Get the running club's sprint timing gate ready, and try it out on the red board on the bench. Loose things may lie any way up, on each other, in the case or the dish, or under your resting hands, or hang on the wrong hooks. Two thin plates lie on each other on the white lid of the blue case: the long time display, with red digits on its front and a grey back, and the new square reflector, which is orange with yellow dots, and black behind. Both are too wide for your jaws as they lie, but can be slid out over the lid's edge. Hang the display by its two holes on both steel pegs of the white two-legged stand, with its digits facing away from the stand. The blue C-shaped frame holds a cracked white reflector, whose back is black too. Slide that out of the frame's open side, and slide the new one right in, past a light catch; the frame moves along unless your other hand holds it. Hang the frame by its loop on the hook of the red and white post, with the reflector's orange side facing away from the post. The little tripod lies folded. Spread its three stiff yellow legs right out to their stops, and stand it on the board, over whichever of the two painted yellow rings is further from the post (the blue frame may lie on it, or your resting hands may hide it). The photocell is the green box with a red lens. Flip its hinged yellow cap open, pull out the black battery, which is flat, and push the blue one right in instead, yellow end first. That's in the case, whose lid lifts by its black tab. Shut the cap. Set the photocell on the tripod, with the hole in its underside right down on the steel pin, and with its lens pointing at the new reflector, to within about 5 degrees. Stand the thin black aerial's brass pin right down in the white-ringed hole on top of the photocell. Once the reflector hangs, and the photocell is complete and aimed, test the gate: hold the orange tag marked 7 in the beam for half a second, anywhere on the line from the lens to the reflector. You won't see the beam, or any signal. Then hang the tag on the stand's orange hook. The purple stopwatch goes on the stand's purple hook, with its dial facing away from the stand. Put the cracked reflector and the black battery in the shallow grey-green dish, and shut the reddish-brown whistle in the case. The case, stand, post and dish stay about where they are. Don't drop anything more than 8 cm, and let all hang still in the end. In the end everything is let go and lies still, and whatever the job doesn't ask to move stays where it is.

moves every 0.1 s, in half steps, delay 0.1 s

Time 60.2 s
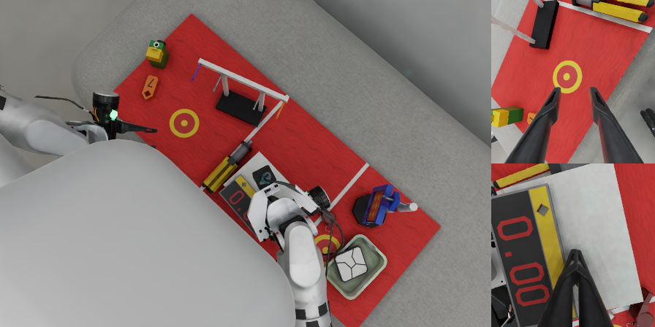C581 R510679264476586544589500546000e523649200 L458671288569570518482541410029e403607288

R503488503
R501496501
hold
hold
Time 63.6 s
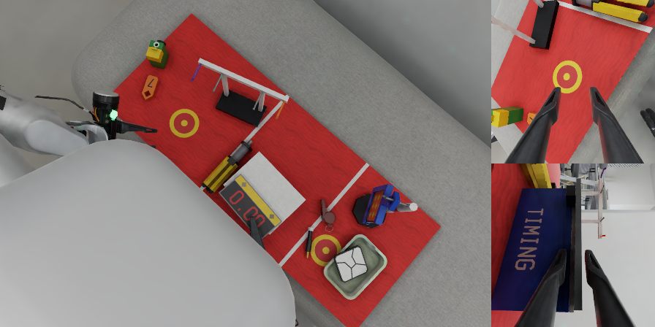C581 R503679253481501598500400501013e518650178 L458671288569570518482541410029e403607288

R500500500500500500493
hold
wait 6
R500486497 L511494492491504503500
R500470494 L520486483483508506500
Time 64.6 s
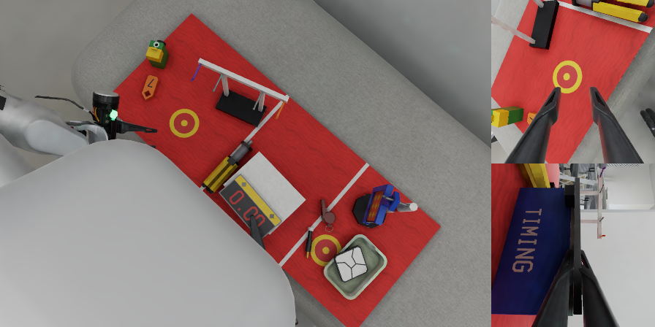C581 R503679253482501598500400501005e518649178 L458671288569570516481539410029e404607288

R501460496504492493496 L541466471465516510500
R501460496506484486496 L558452456449522514500
R500458500511470472496 L570440451446524514494
R499456501517458460496 L574438447441526514494
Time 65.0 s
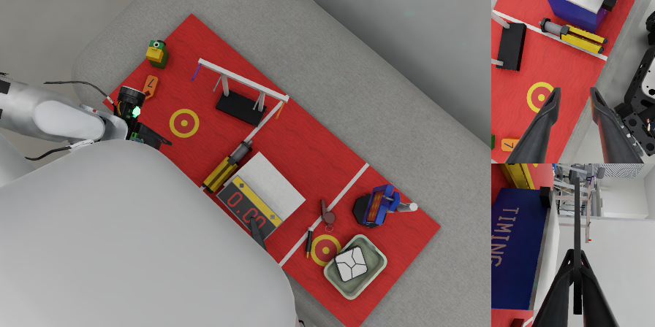C581 R502671252473500596492400498005e522646176 L467664279561577484467506406027e406609290

R500454503519456456496 L575436448439528512494
R500452503520454455496 L575436448442526512500
R499452501520452455496 L565444455450524510500
R499454501520454455496 L554454461456520510500
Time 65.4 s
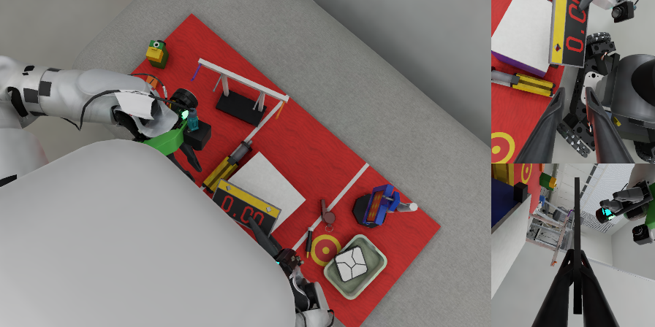C581 R502662252442502582465409477005e531641179 L481651268545566440453460421021e417624294

R500454503520454455496 L536470473470514507500
R500452503520452455496 L521482485484508504500
R501456501520456458496e524480530 L510492493493504501500
R501460501519460462496e518482530 L504498499
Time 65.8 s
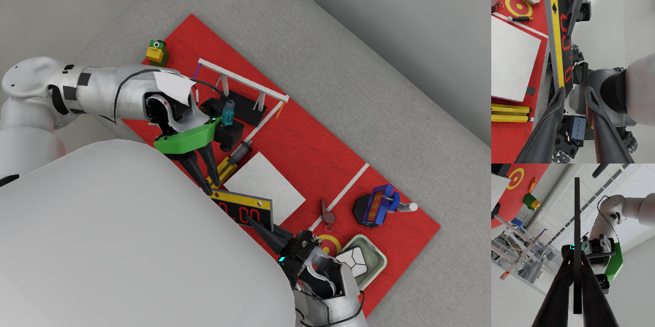C581 R501653252420516558450429451005e538635185 L488646263536555424449443435021e428629296

R499470501513472473496
R499480501509482483496
R500490500504490493496
R500496500
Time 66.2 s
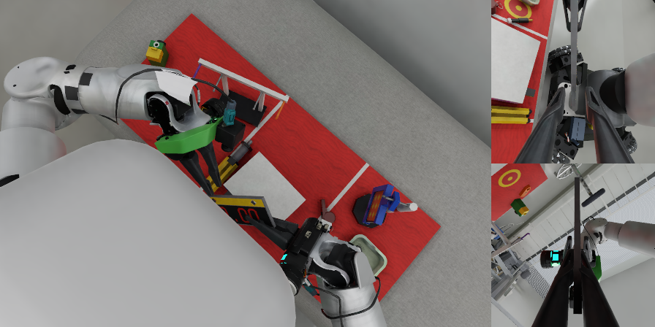C581 R501648252415527545448442437005e541633189 L488645263536554424449443435021e428629296

hold
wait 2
L506512486
L511522475
L513520470
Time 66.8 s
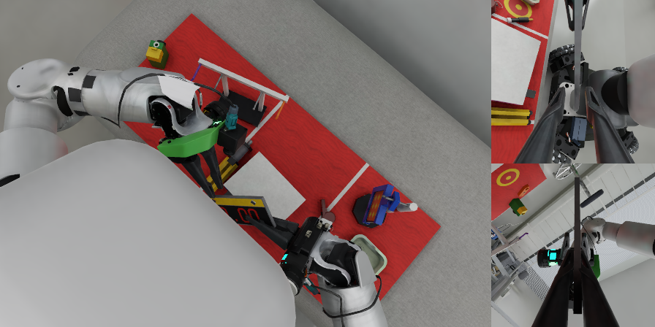C581 R501648252414527544449443436005e541632189 L489647262536555424449444435021e429630295

L513518473
L507510484499500499480
L503502494500498500480
L501500499500498500494
